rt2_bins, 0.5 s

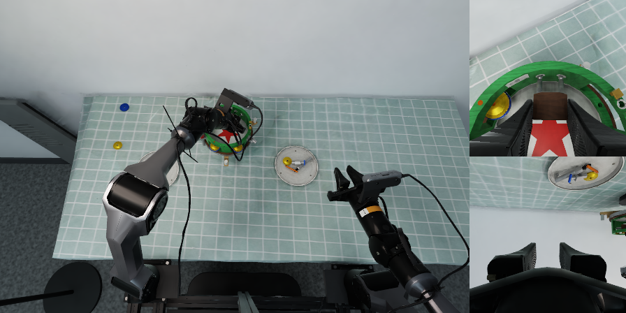R 283 -245 173, 90 17 -40, -19 98 0, 29. L 478 69 114, 49 -31 -81, -53 -85 1, 33. Camera 36 50 851, 39 1 -92, 2 -100 0

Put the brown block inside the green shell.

0 128 128 128 128 128 128 178 131 126 128 128 128 128 255
